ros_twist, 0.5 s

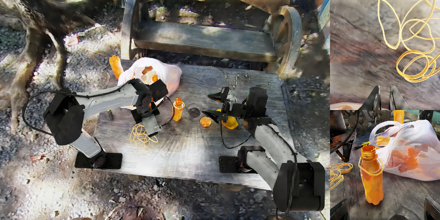R 210 -148 163, 34 91 -22, 94 -35 -2, 76. L 164 105 78, -1 -3 -100, -48 88 -2, 12. Camera -189 11 878, 46 2 -89, 3 -100 -1

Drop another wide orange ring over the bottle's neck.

right_twist: {linear: {x: 0.000, y: 0.000, z: 0.000}, angular: {x: 0.00, y: 0.00, z: 0.00}}
right_gripper: {position: 0.075}
left_twist: {linear: {x: -0.003, y: 0.008, z: -0.033}, angular: {x: -0.01, y: 0.01, z: -0.01}}
left_gripper: {position: 0.011}
